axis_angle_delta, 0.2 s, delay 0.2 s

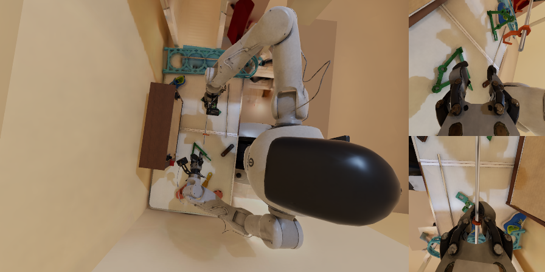R 324 -280 205, 7 41 -91, 100 2 9, 7. L 355 27 135, -1 -83 -56, -64 -42 64, 41. Camera 323 -55 1189, 1 -4 -100, -99 -12 0

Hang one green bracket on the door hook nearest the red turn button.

right position: 0.0 0.0 0.0; rotation: 0.98 0.00 -0.21 0.1; gripper: 0.0
left position: 1.3 0.7 -1.8; rotation: 0.68 -0.57 -0.47 18.2; gripper: 4.3
